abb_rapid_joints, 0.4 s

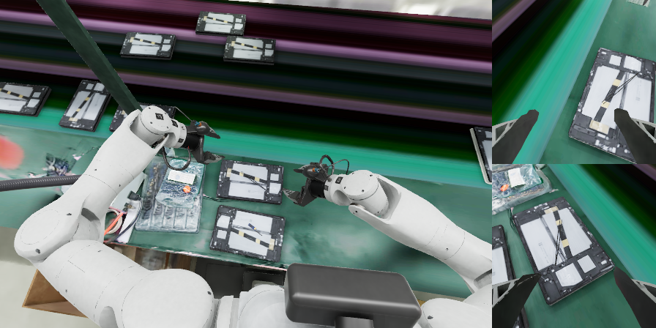R joints -53 -33 25 -122 54 44 2, 365 -17 143, 33 58 -74, 87 -50 0, 81. L joints 43 -24 -29 -83 -36 15 -56, 459 229 151, 22 -63 -74, -94 -34 1, 82. Camera 88 104 900, 39 3 -92, 10 -99 0
T_ROB_R: MoveAbsJ [-53.2,-32.9,25.4,-122.1,53.9,44.4,1.8], vmax, fine, tool0;
T_ROB_R: g_MoveTo 81.0;
T_ROB_L: MoveAbsJ [43.0,-24.2,-28.7,-83.1,-36.2,15.3,-56.4], vmax, fine, tool0;
T_ROB_L: g_MoveTo 82.2;

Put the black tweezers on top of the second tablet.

Stop;
